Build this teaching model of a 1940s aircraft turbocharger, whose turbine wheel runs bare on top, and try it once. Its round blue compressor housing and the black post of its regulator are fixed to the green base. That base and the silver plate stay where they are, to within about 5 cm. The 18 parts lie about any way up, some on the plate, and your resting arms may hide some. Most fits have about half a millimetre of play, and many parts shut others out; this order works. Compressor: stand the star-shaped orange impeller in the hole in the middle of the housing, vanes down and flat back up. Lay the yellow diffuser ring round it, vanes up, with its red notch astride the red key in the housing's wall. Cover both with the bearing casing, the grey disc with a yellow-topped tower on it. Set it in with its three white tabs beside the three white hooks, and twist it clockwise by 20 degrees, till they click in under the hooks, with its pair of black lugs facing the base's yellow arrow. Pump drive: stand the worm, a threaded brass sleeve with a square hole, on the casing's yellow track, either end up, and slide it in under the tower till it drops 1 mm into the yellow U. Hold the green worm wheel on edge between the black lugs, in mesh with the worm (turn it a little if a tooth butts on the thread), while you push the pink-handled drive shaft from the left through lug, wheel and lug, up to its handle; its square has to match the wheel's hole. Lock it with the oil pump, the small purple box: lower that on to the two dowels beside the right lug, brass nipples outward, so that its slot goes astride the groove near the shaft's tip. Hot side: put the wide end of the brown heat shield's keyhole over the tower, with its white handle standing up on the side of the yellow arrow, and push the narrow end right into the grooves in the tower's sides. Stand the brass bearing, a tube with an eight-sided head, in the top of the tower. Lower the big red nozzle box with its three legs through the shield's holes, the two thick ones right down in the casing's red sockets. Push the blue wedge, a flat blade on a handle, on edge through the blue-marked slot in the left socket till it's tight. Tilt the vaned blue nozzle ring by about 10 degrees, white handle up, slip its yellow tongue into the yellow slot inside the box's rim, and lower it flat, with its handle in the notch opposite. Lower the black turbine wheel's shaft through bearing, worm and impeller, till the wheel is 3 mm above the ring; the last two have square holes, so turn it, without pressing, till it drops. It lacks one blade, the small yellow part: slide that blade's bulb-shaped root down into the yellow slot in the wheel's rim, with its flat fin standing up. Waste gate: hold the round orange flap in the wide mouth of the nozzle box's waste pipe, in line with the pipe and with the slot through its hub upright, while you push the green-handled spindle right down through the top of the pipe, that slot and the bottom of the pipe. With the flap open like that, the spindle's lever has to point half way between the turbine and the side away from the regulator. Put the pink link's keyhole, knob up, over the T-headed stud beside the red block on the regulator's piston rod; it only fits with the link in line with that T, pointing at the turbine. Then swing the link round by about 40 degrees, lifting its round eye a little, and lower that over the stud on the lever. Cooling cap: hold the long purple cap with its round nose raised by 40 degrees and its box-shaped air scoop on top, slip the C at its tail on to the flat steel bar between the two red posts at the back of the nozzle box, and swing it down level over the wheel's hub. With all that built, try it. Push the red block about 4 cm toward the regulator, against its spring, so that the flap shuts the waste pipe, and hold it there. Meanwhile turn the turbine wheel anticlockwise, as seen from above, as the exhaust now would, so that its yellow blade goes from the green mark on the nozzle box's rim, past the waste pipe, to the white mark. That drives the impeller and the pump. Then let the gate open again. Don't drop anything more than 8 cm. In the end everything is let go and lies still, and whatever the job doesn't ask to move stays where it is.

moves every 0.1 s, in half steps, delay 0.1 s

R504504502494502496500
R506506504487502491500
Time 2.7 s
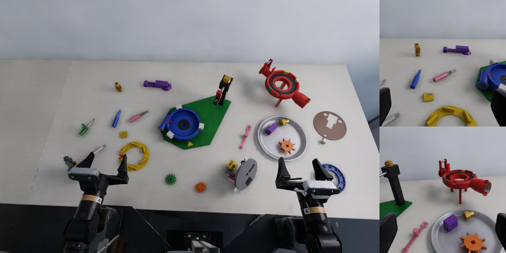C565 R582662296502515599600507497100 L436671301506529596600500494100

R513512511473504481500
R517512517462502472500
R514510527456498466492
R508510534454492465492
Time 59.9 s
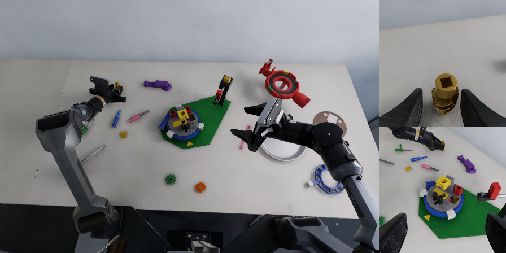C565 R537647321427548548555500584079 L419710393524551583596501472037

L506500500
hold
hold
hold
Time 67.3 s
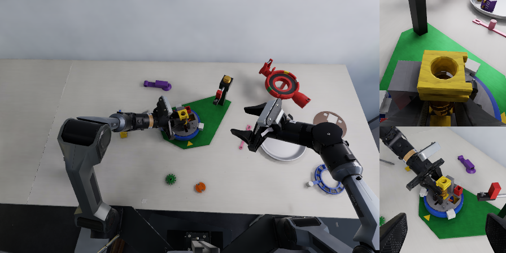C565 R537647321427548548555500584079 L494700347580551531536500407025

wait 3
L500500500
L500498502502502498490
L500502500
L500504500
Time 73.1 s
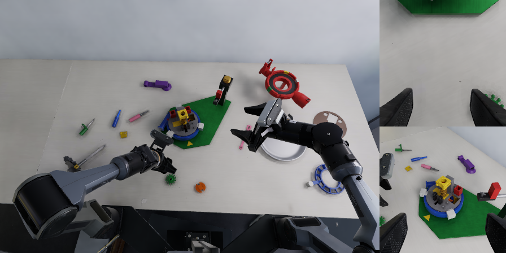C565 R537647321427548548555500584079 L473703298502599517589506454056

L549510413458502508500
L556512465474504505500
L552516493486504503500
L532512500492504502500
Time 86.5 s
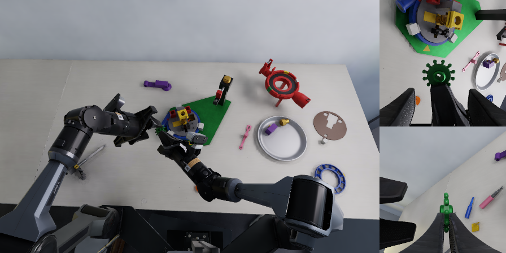C565 R479662318437516576551583525005 L473655316551582526572443540052

L492502502
L492504500
L492506500
L494506500
L494506500
L494506500
L496504500
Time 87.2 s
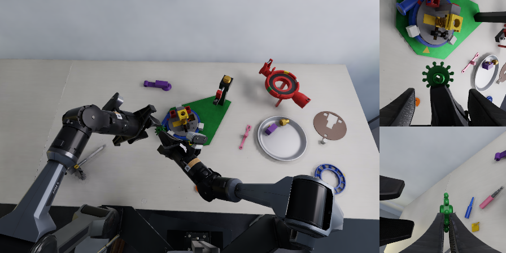C565 R479662318437516576551583525005 L472654317550582526572443539052

L498504500
hold
hold
hold
hold
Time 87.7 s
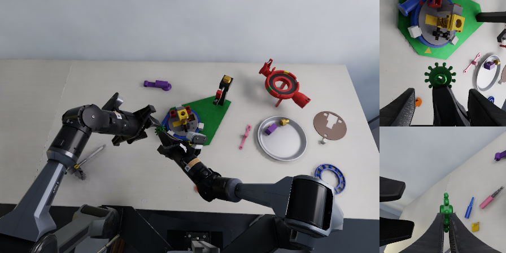C565 R479662318437516576551583525005 L472655317550583526573444539052

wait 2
R508514508507502486495
R517528515516506471495
R536560532527512444495
R551584545536516426495
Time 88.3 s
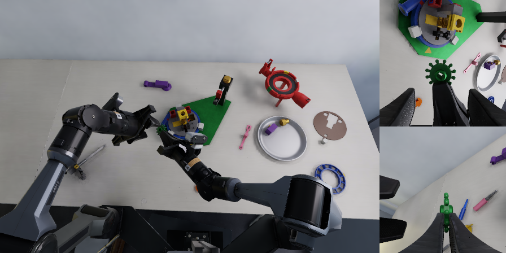C565 R480666320441518579562573529005 L472655317550583526573444539052

R567602550537518412495 L504496508518508501500
R575610550535518406495 L509494516534516502500
R576604542529516410495 L509490522563528509500
R576596536523514417495 L511484521585538511500
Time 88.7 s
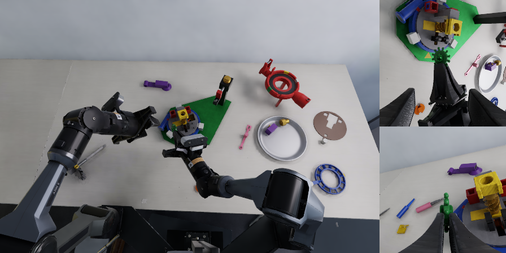C565 R491684327460528587590528532005 L472656319550580534577442526052

R556574531515510439495 L501486516595542523500
R538556528508506458495 L491490511600538530500
R517530521503504480495 L476500501590528537500
R501510518502502496495 L466506496580520540500
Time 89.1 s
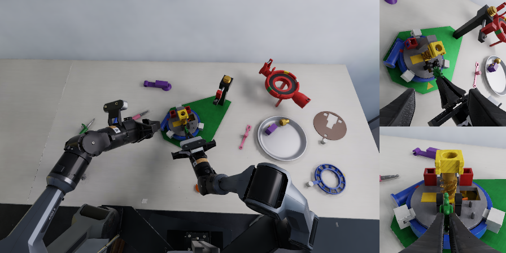C565 R498696331473534590596499529005 L471657320550564559586454477052

R495498510 L473510487554512529500
R494494506 L483514483533506516500
R492492502 L495508484512502501500
R492492502 L501504486500498494500
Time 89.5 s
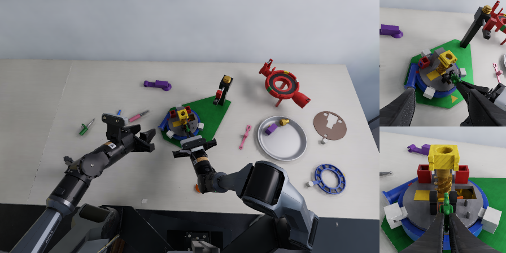C565 R499697333474534590596499529005 L467660318546556569589473463052

R492492502 L504498492498498492500
R492494502 L502496494498498494500
R494494502 L504496494
R496496500 L502496494
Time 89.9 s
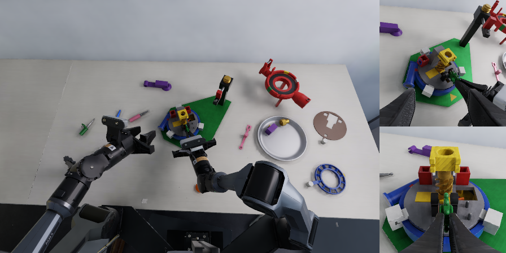C565 R498696333473533590596499529005 L467661317546556568589471464052

L502496496
L502496496
L502496496
L502498496
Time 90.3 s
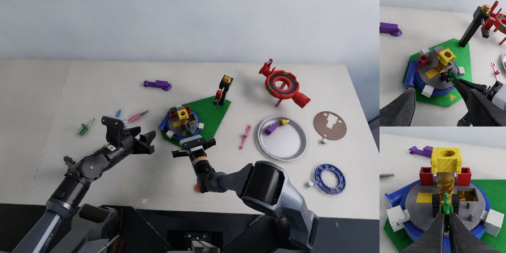C565 R498696333473533590596499529005 L467660317547555569588471464052

hold
hold
hold
hold
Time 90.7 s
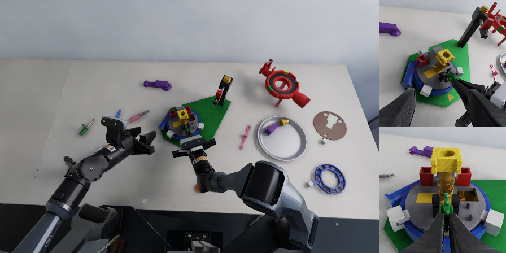C565 R498696333473533591596499529005 L468660316547555569588470464052

hold
R498498506500504504495
R497498512500506508495
R497500512500504506495
R501504510
R502506508498502498495
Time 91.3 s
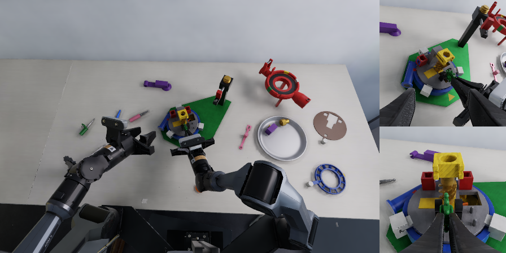C565 R497696334473531591596502528005 L468660316547555569588470464052

R501506510
R499506510
R499508510
R498508506
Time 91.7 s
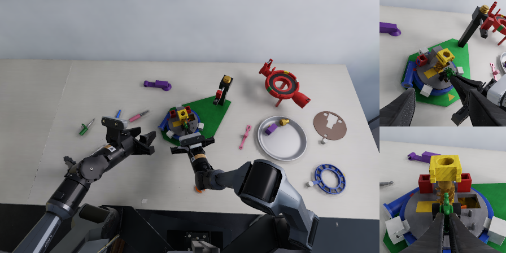C565 R497695336474530592596503526005 L468660316547555569588470464052

R500510502
R500510500
R500512498
R500512498
R500510498
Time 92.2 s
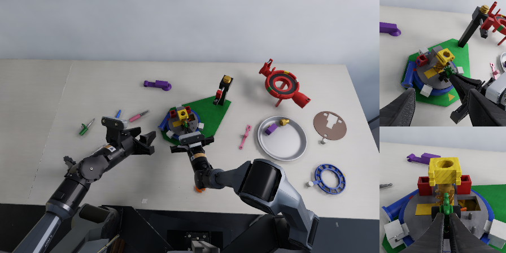C565 R496695336474531592596503526005 L468660316547555569588470464052

R500508498
R500506500
hold
hold
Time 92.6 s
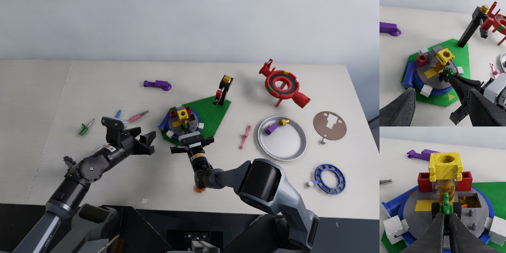C565 R496697336474532591596502527005 L468660316547555569588470464052

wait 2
R498498504502498500495
R496498508504498502495
R496502508
R496502508502500500495
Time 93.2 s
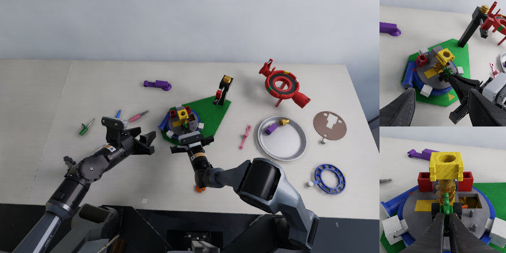C565 R496697337473532591596501528005 L468660316547555569588470464052

R498498506
R498496504
hold
hold
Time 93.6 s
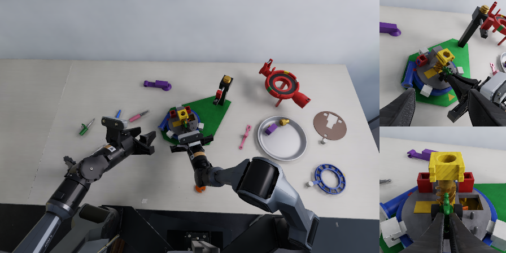C565 R496697338473532591596501528005 L468660316547555569588470464052

hold
L499508510501506510500
L499514520499514520500
L493528546494526538494
L486540569489534551494
L471556588483538555492
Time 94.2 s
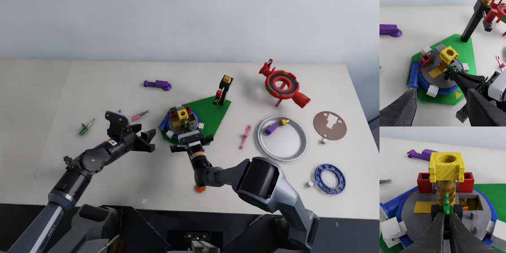C565 R496697338473532591596501528005 L467663322544564563588484455046

L461568594481540557494
L447584593477542551492
L437594590475542549495
L422608580470544544494
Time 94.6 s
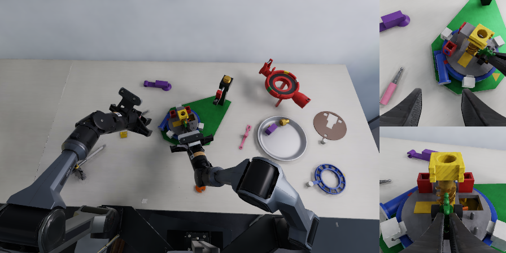C565 R496697338473532591596501528005 L459676339534583545577503436037

L414618573468544540500
L407622559468542534500
L407624547468540530500
L424598534473528520500
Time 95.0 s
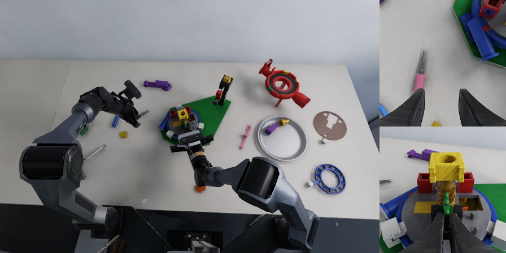C565 R496697338473532591596501528005 L444695351524594524560505420033

L443572523481516511500
L469538512488506505500
L486518505494500500500
L494508500
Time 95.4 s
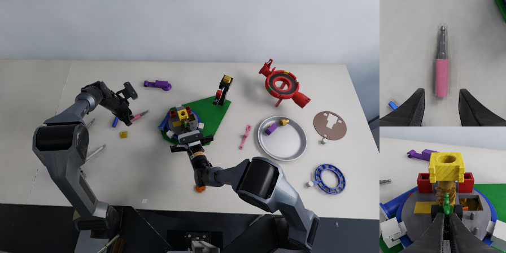C565 R496697338473531591596501528005 L438704354520597516554503416033

L496506498
L496506498
L496506498
L496506498
L496506496
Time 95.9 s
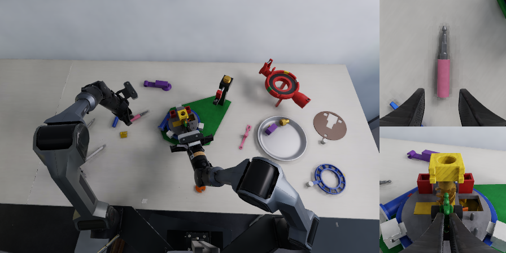C565 R496697338473531591596501528005 L438704355520597516555503416033

L498504496
hold
hold
hold
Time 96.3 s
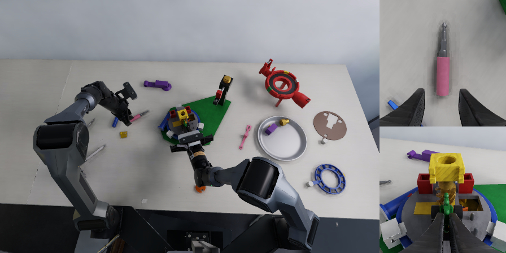C565 R496697338473531591596501528005 L437705354520597515555501416033

hold
L505514510506498502500
L509530520510496503500
L513548519508498504500
L519560515
L522550501500502500500
L520538493496502498500
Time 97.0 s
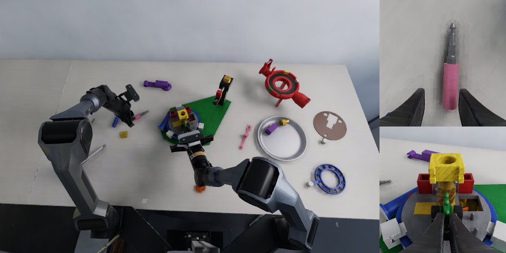C565 R496697338473531591596501528005 L438713357518597518556504417033

L514520491
L510510495
L510504497
L508504498
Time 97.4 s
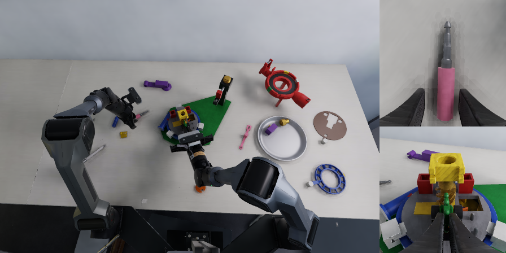C565 R496697338473531591596501528005 L439715356519597516555503417033

L508504498
L508504498
L508504498
L506502498
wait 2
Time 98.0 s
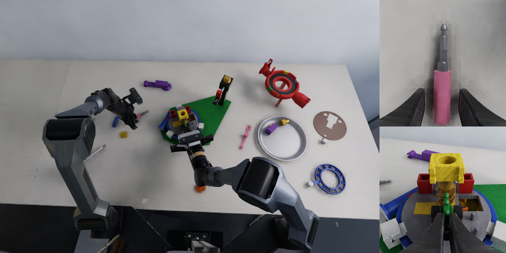C565 R496697338473531591596501528005 L440715356519597516555503417033

hold
hold
L500500500500500500474
L500500500500500500474
L500500500500500500488
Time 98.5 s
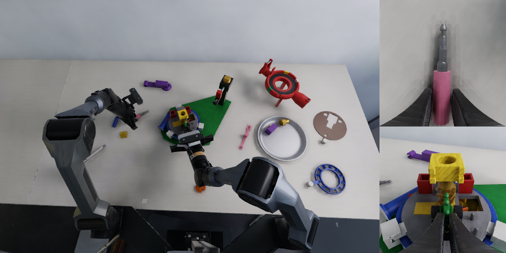C565 R496697338473531591596501528005 L440715356519597516555503417015

L500500500500500500493
L500500500500500500493
L500500500500500500493
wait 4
L500490496498500500490
L500480492496500500490
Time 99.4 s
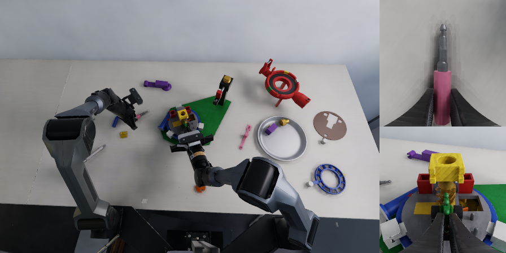C565 R496697338473531591596501528005 L440715356519597516555503417015

L508454506502498500490
L515428523510496499490
L538396562530494498490
L557376591546494497490
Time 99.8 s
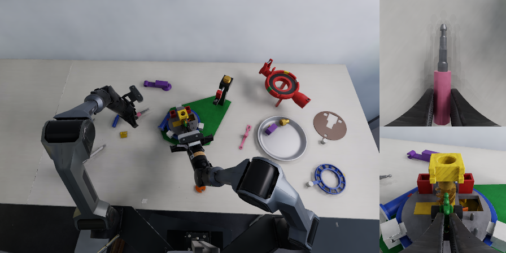C565 R496697338473531591596501528005 L443708358520596520557505418015

L578362598554494495490
L590354599556494491490
L597346585553494485490
L600342572553496481490
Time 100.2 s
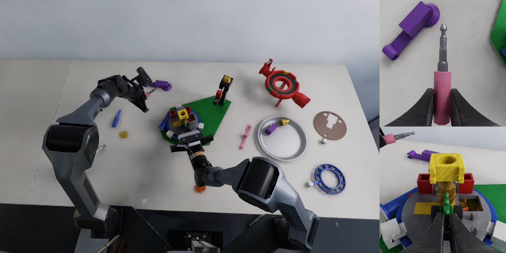C565 R496697338473531591596501528005 L457689373522586545559525423015

L601336556551496477490
L601332546551496475490
L600326532546498471490
L597322521546500469490
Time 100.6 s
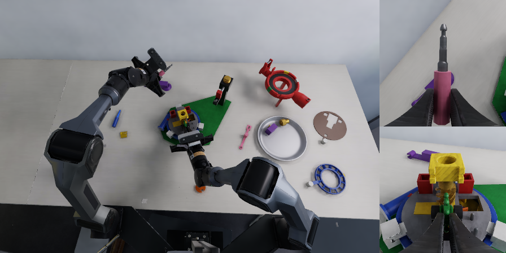C565 R496697338473531591596501528005 L475667381531569565562537431015

L602342502541506478490
L605362488535512486490
L618420463526526507490
L625466447519538525490
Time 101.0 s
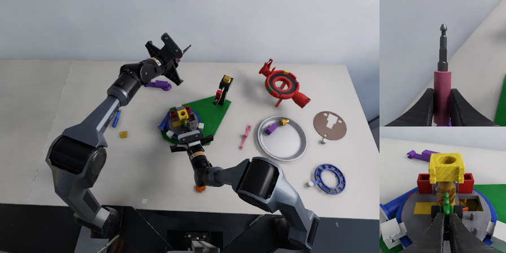C565 R496697338473531591596501528005 L494649380542555573560543433015

L632500432518544539490
L638518424517548545490
L636532418517548547490
L629534415519546547490
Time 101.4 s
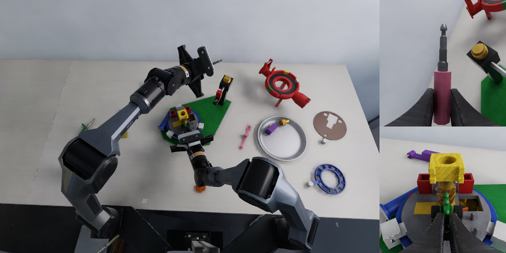C565 R496697338473531591596501528005 L517652366548560564528559424015

L619532411518542543490
L613528410518538537490
L587542411501520520490
L565556414484504505490
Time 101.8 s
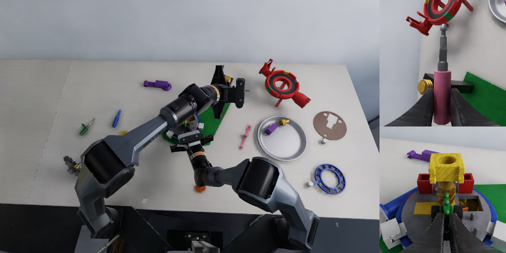C565 R496697338473531591596501528005 L537660350549567556495566425015

L533582416460480494490
L511606415443464489490
L491624408435454490490
L482630401434450494490
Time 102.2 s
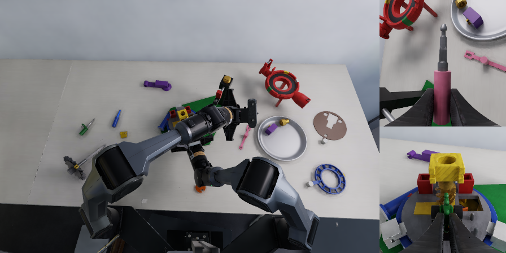C565 R496697338473531591596501528005 L541676334544578544510545411015

L476624395438448497490
L470616396442448501490
L465598404450452505490
L463586412456456508490
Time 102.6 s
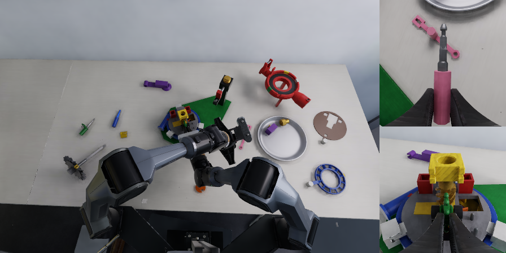C565 R496697338473531591596501528005 L535696316533591527535514408015

L477550445472472506490
L489522477486484503490
L498502496496494500490
L500496502
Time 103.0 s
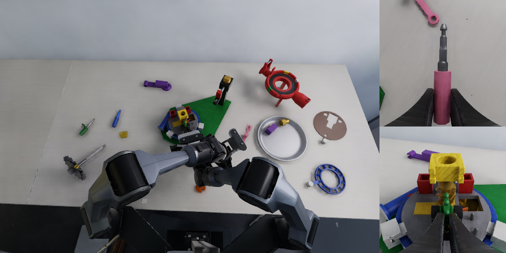C565 R496697338473531591596501528005 L533703309527594520546505411015

L500496504
L500496504
L500496504
L502496504
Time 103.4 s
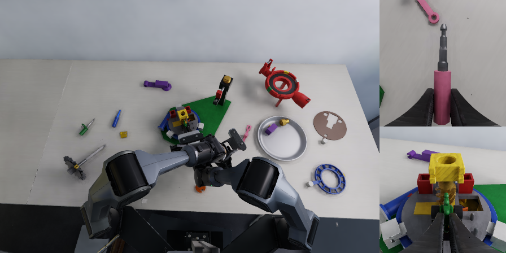C565 R496697338473531591596501528005 L532703308527594519546505412015

L502496502
L502496502
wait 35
L500500500500500500514
hold
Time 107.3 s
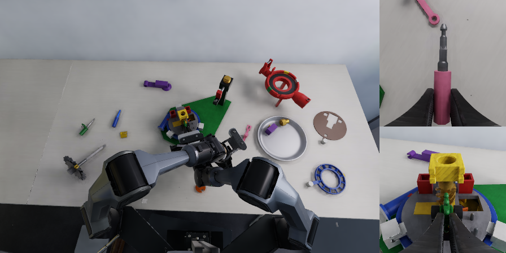C565 R496697338473531591596501528005 L533703309527594519547505412018

hold
L500500500500500500491
L500500500500500500491
L500500500500500500495
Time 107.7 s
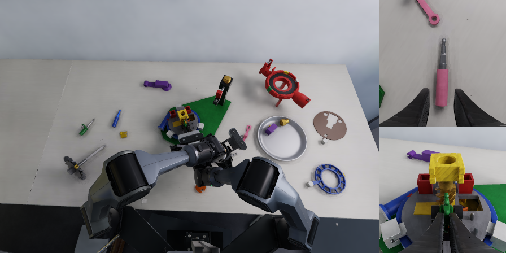C565 R496697338473531591596501528005 L533703309527594519547505412019

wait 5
L496496498
L492490494
L483472489498500502500
L475458481
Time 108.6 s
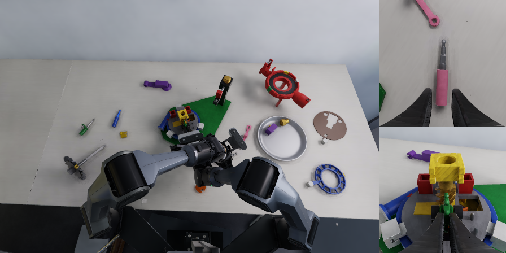C565 R496697338473531591596501528005 L532700308528594520547505412019

L475454481
L479458485
L489476491500500500500
L496490496
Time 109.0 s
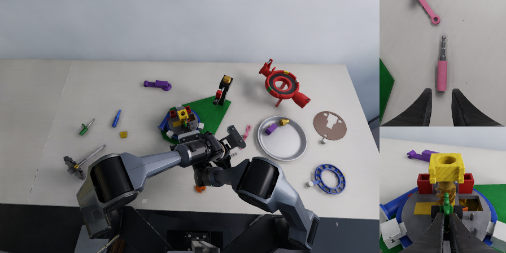C565 R496697338473531591596501528005 L529692307527594520547505412019

hold
hold
hold
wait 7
L506490506502500496500
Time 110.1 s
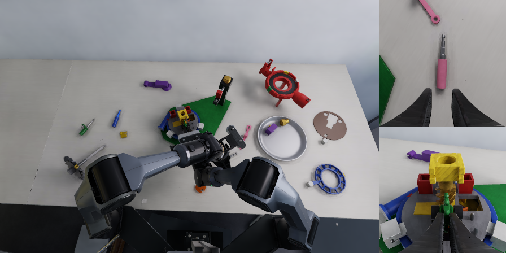C565 R496697338473531591596501528005 L529692307527594520547505412019

L513482511504498492500
L525460523509498483500
L536440534513496477500
L547410547516496469500
L551392555520496463500
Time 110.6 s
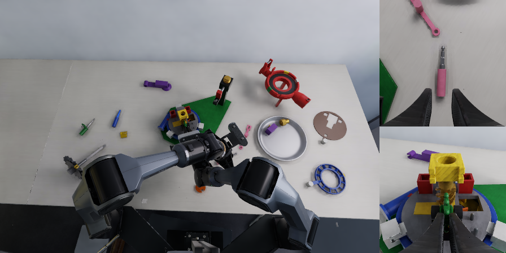C565 R496697338473531591596501528005 L534686309536590524548504412019

L550372563524494459500
L548358563526494456500
L542346562528494456500
L533340560527494454500
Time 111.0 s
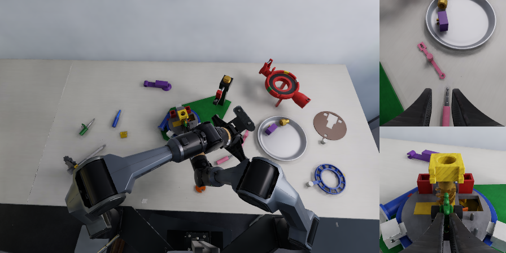C565 R496697338473531591596501528005 L542665318554576536551504414019

L523342557528494456500
L517346553526494458500
R502500496 L508380540520494471500
R503496490500502502495 L504414528515496479500
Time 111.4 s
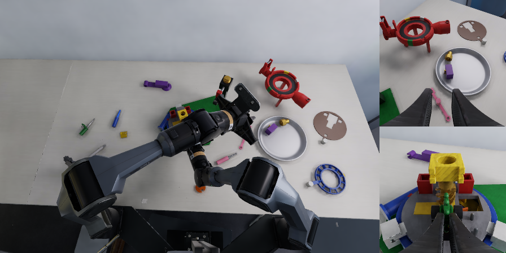C565 R496697338473531591596501528005 L546643325567558546554504416019

R507494482 L499452518507498490500
R513492475 L499474516506498494500
R512488469 L497482514
R512488465 L499486512
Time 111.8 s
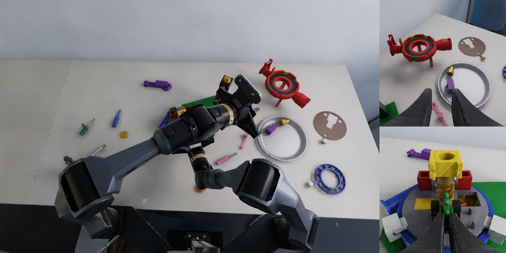C565 R497697335474531591596501527005 L547639326569555548555504417019

R498498456486490503496 L499486512
R485508451474478505495 L499486512
R478522431452462505495 L499486510
R477532413436450500495 L500490506
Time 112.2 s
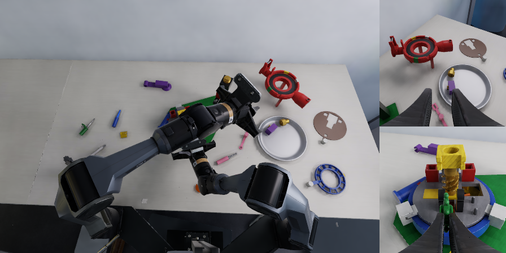C565 R496696327464540584593507536005 L546637327569553549556504417019

R515534403429450486496 L500496502
R550532397429454476496
R599530402438464461496
R631526410447472451496
